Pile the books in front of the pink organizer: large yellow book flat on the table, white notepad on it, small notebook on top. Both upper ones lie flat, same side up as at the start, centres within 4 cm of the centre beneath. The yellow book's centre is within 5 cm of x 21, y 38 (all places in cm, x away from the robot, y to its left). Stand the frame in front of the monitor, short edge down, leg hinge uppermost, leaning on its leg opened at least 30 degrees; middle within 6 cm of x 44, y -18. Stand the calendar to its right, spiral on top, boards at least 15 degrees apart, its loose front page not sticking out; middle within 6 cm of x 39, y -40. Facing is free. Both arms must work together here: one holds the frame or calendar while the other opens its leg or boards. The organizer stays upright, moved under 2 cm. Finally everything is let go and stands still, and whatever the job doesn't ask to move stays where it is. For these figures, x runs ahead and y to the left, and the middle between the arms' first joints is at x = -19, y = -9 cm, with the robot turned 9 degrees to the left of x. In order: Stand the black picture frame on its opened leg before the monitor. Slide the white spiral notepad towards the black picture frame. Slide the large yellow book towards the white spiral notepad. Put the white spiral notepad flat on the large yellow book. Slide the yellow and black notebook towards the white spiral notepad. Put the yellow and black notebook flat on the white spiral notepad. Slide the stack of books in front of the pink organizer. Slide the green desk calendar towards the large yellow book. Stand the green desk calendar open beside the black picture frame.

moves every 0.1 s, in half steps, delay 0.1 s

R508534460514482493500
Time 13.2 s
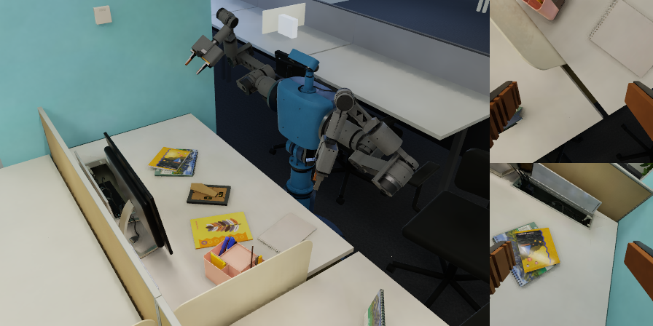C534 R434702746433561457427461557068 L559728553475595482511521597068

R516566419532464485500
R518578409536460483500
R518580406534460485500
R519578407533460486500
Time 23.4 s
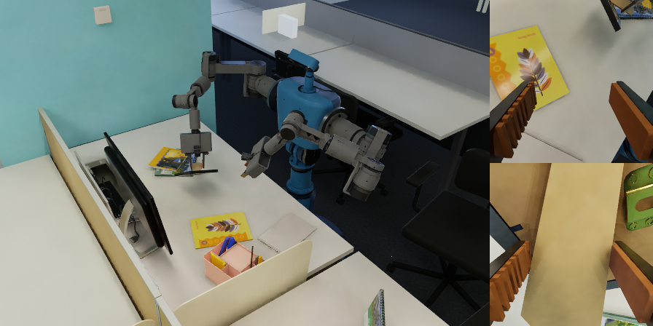C534 R445784657503592462401496484047 L495745598450577539524469592048

R507482490483544486490 L428522557519502511500
R507482490483544486490 L425522558519500511500
R507482490483544486490 L425520558518500512500
R507480490482544488490 L428520557520500513500
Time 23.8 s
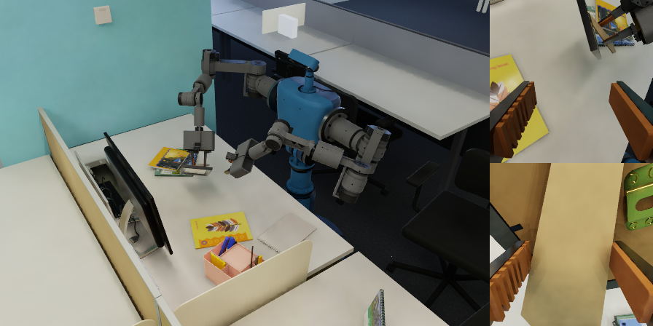C534 R447780655497587450402508519047 L479750611444566550528458587048

R511480488480544487490 L427522559521500512500
R512478486480542487490 L428522557518498512500
R512476486481542485490 L428522560518498512500
R507486493488522492490 L459514535511500505500
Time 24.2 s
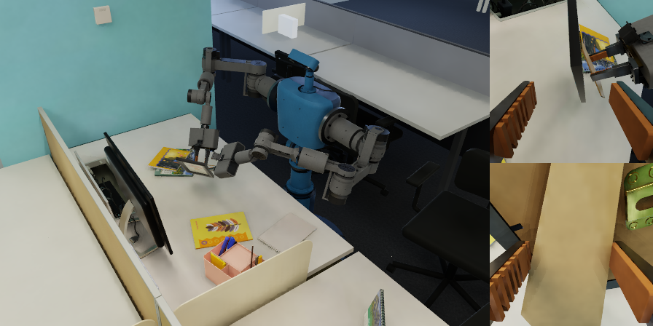C534 R449775652488579440417524550047 L462754623437552558532449580048

L493504510
hold
hold
hold
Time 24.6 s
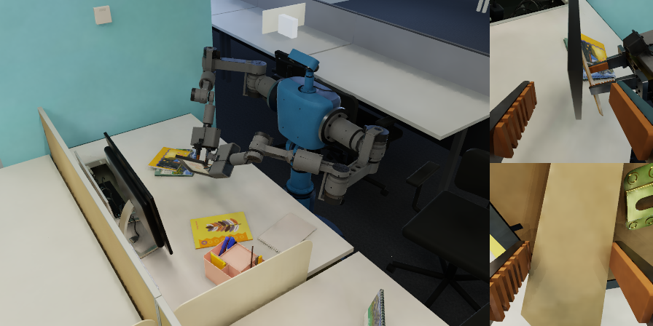C534 R450774651486577438420527553047 L459755626436549559532447578048

hold
L484512513499500502495
L469522525499500502495
L467524531500500500492
L470524530500500500493
L476520525500500500490
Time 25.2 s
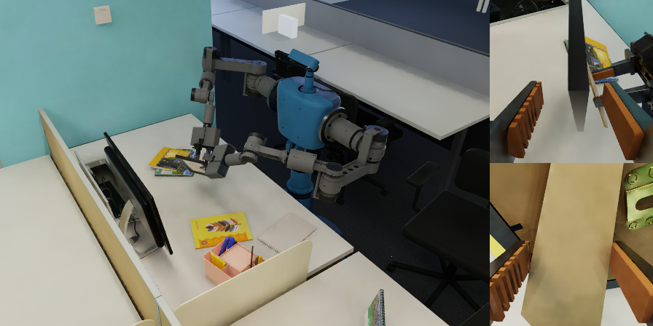C534 R450774651486577438420527553047 L453759630436549559532447579038

L481514521500500500491
L491508513500500500476
L499502504500500500478
L501500498500500500493
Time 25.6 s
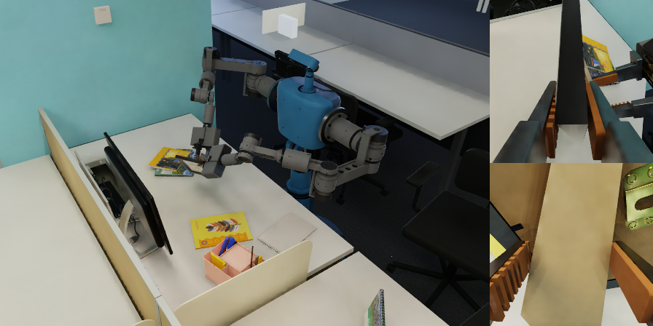C534 R450774651486577438420527553047 L450762634436549559532447579014

L499500497500500500494
L498500499500500500494
hold
hold
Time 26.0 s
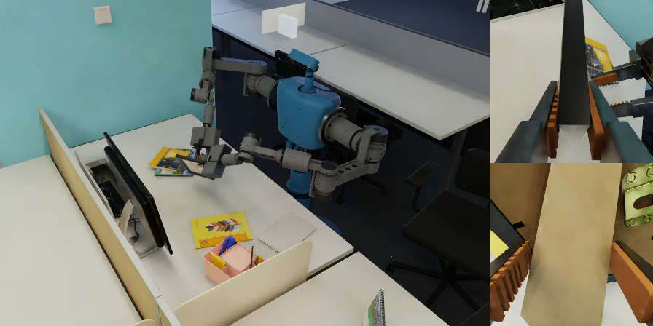C534 R450774651485577438419527553047 L450762634436549559533447578014

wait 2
R499496502509498494490
R499492504517494490490 L500500500
R502490504519494489490 L502500501
R505490503519494489490
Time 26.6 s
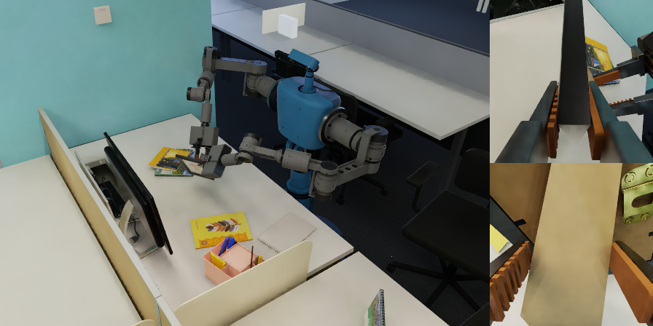C534 R450773652491583445419527553047 L450762634436549559533447579013

R503490502518494488490 L502498501
R501490503518494488490
R502490504518496488490 L501500503
R503490502518496488490
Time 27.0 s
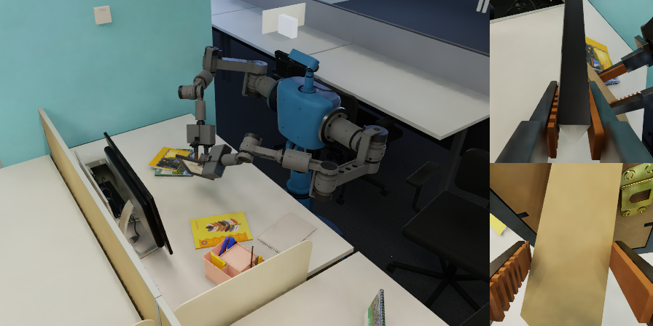C534 R450771653501590457419526553047 L450762634436549559532447579013

R503496502512498493490
R504500501
hold
hold
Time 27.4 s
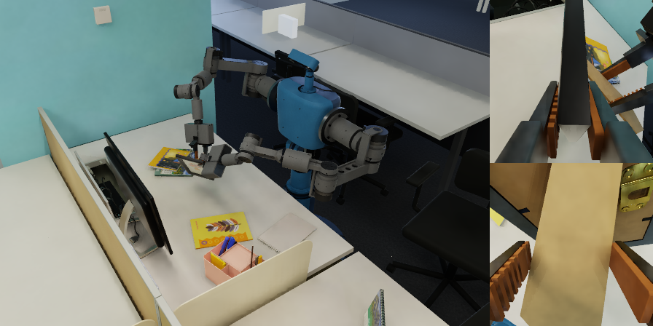C534 R450770653505593463419526553047 L450762634436549559533448579013

L500500500500500500514
L502500501500500500509
hold
hold
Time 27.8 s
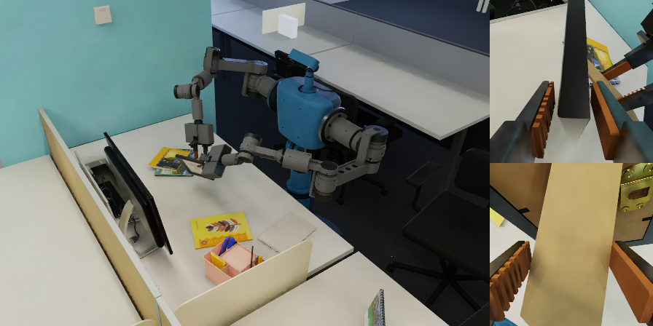C534 R450770654505593463420526554047 L450762634436549559532447579023

hold
hold
hold
L505496496500500500513
L509492490500500500513
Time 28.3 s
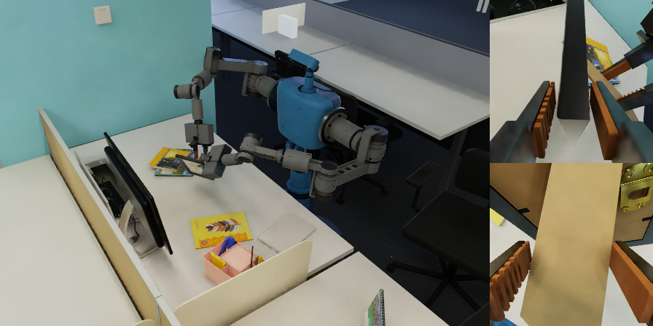C534 R450770654505593463420526554047 L451762634436549559532447579027

L519484479500500500508
L529476471500500500505
R484514494486506510490 L552480451495502497521
R467528488471514522490 L575484432490506493520
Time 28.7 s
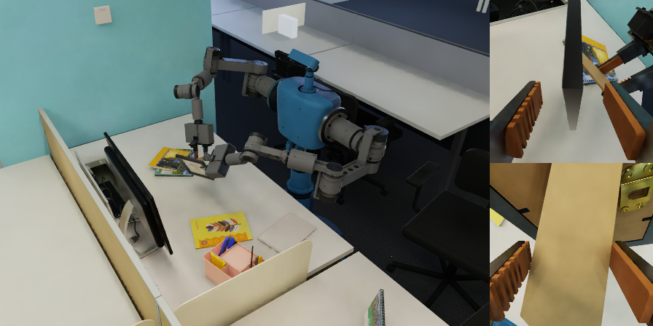C534 R449771653503592461420526554047 L456758629437550559532448579048

R460532492470516523490 L589510425479512488512
R460534492470516523490 L597538423468516483508
R461534490468516522490 L600544423466518482500
R460534492467514524490 L600544423466518482500
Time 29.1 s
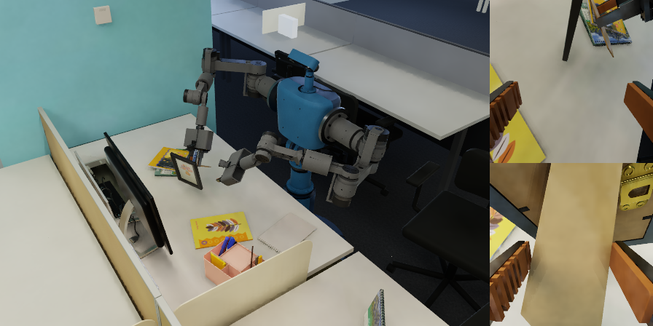C534 R441777650482579442422525558048 L476762614449566554536459584067

R461534493466512523490 L600544423467518480500
R461536493467512521490 L602544424467518480500
R458536494467510521490 L602546424469518482500
R456538494466508523490 L600546423470518480500
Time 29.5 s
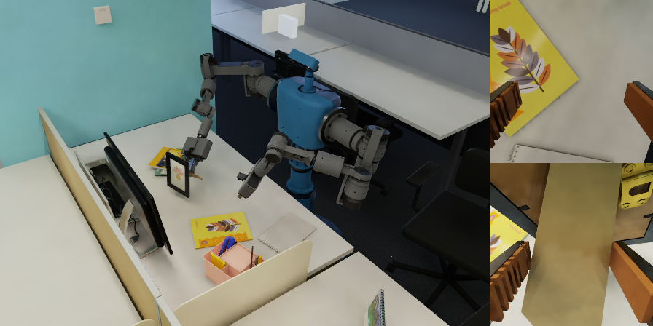C534 R432784648464556426424529559048 L499772597467585541544475586067

R458536494469504520490 L599544422468518479500
R465538495475502519490 L599544422468518479500
R481532497486500510490 L597546421468518479500
R498528499 L597546421468518479500
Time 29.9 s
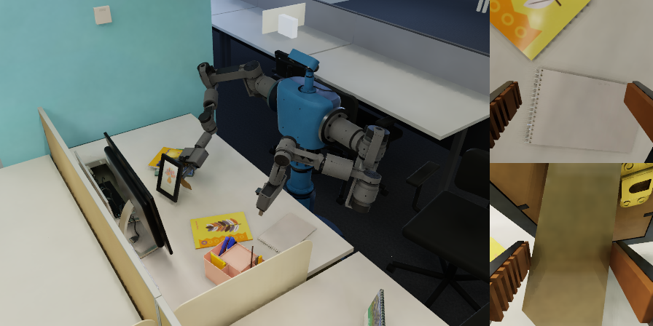C534 R423791647455534418423532555048 L520782580486596523553488584067

R500520500 L598544419467516478500
R500520500 L598542419468516476500
R501512498 L597542421470518477500
L597544421470518477500
